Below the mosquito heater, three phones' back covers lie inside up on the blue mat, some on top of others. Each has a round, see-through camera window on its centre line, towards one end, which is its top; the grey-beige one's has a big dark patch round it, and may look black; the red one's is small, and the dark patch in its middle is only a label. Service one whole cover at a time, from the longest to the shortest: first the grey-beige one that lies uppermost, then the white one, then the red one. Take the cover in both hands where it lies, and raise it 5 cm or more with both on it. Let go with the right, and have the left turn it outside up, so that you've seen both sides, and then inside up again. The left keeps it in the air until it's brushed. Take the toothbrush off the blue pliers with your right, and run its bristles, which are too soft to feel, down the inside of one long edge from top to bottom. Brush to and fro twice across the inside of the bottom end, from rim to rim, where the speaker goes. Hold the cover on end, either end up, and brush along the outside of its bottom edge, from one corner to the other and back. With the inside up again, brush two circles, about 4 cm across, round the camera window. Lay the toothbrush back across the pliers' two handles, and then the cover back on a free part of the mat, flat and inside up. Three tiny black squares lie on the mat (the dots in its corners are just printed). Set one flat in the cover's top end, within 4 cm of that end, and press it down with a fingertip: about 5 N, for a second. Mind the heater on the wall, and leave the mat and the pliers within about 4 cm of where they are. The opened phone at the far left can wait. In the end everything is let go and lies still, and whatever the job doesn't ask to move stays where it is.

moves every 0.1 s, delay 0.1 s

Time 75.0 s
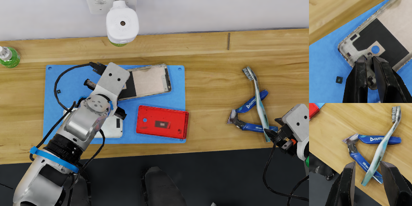C579 R574695279458577548577502563030e576643217 L489713304524582552587506451010e459659246

L500503497
L500503497
L500503497
L500503498
L500503498
L499502498
L499502498
L499502498
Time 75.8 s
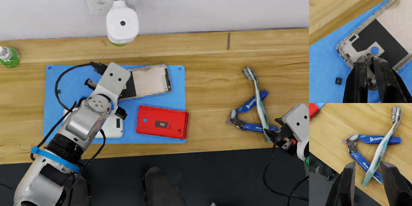C579 R574695279458577548577502563030e576643217 L489714304525582552587506450010e459659246

L499502497
L499502497
L499502498
L499502498
L499502499
L499501499
L499501499
L499501499
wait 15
L499500499
L499498499
L500497499
L500496500
R499500500500499500540 L500495501
R497500500500498500540 L500493502
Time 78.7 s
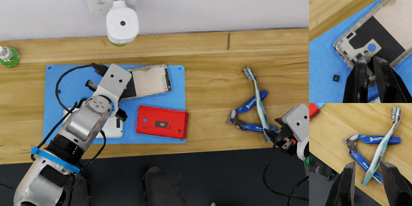C579 R574695279458577548577502563037e576643217 L490713302524583550586505449010e459659246

R482502501500492499536 L500488503
R468503501499486498517 L500484505
R473502502500488498507 L502484507503500498500
R471503501500489498500 L502485506503502498540
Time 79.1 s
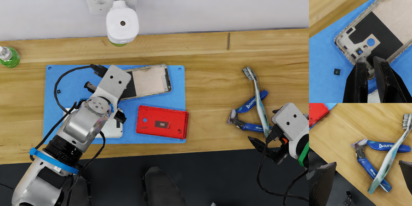C579 R567696279454577544571502570079e576643217 L489712301523584549586506449010e458659246

R467503502500490498500 L500487505503503498540
R457503503499488499500 L501486504502505498540
R467503502499490499500 L503488503502504497538
R467503501499491499500 L501486501502508497526
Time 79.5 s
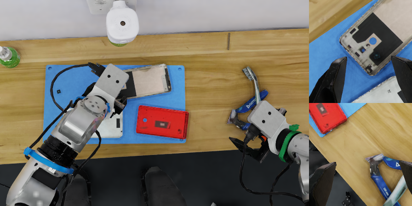C579 R556696280450578537561502579079e575644219 L487710300525584548584506446062e455659246

R463504500500491499500 L499482500503511497511
R456503502500489499500 L496481496502514498500
R467503501500492499500 L501484497502511497500
R467503501500492498500 L499486497502511497500
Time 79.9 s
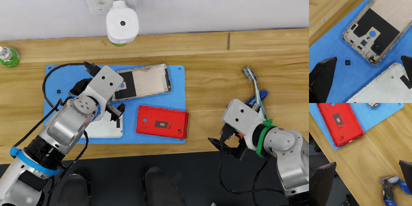C579 R544697280447579531552502585079e573647223 L485707298530585544577506436080e450657246

R463504500499491498500 L497486496502513496500
R456503502500489499500 L493485496502515496500
R468504500500492499500 L499486498502512496500
R468505500500492498500 L498488498502511496500
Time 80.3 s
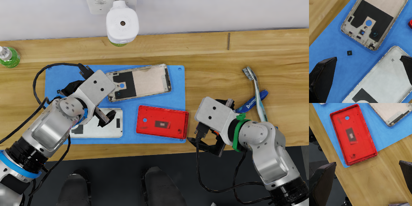C579 R532698281445580525543502590079e570650228 L481705295537585538567504426080e443654245

R463504501500491498500 L495488498503512496500
R456504502500490498500 L490488498503514497500
R468505499500492498500 L495489499503512497500
R468506499500492498500 L494491499503512497500
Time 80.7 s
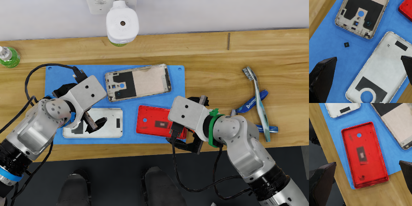C579 R520699281444580519534502594079e565653234 L477703291543585530556501417080e437651244

R465506501500490498500 L491491500504513497500
R457506502500488499500 L487492498503514497500
R469506501500491498500 L490494500503511498500
R469508500500490498500 L491495500503511498500
